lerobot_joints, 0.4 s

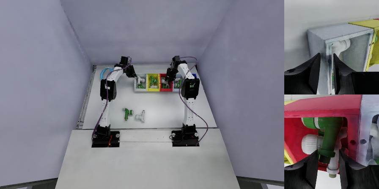R joints 4 139 126 -61 -14 17, 500 -219 71, 25 26 -93, -14 -94 -30, 34. L joints -14 140 125 -38 23 -27, 550 93 80, 45 -50 -74, -3 -84 54, 22. Camera -197 32 965, 52 -1 -86, -1 -100 0
{"right_j1.pos": 3.7, "right_j2.pos": 138.5, "right_j3.pos": 126.4, "right_j4.pos": -61.5, "right_j5.pos": -13.9, "right_j6.pos": 16.6, "right_grip.pos": 36, "left_j1.pos": -13.6, "left_j2.pos": 140.5, "left_j3.pos": 124.6, "left_j4.pos": -37.5, "left_j5.pos": 22.7, "left_j6.pos": -27.0, "left_grip.pos": 22}

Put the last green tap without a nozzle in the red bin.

{"right_j1.pos": 3.8, "right_j2.pos": 138.3, "right_j3.pos": 132.7, "right_j4.pos": -68.1, "right_j5.pos": -13.4, "right_j6.pos": 16.8, "right_grip.pos": 36, "left_j1.pos": -13.4, "left_j2.pos": 140.6, "left_j3.pos": 124.6, "left_j4.pos": -37.5, "left_j5.pos": 22.4, "left_j6.pos": -27.0, "left_grip.pos": 3}
